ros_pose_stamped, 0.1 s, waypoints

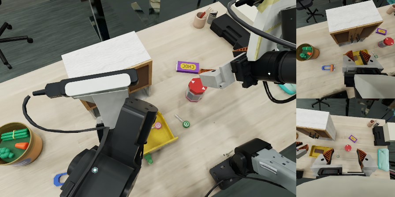R 239 -247 281, 70 6 -71, 9 -100 1, 108. L 264 36 194, 68 -17 -72, -29 -96 -4, 34. Camera 66 58 659, 41 -21 -89, -46 -89 0
right_pose: {position: {x: 0.2394, y: -0.2475, z: 0.2813}, orientation: {x: -0.925, y: -0.044, z: -0.378, w: 0.013}}
right_gripper: {position: 0.1084}
left_pose: {position: {x: 0.2639, y: 0.0363, z: 0.1941}, orientation: {x: 0.915, y: -0.143, z: 0.376, w: 0.036}}
left_gripper: {position: 0.0337}

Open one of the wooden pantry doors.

right_pose: {position: {x: 0.2391, y: -0.2467, z: 0.2811}, orientation: {x: -0.925, y: -0.041, z: -0.378, w: 0.016}}
left_pose: {position: {x: 0.3099, y: 0.0283, z: 0.1991}, orientation: {x: 0.921, y: -0.147, z: 0.357, w: 0.053}}
left_gripper: {position: 0.0326}
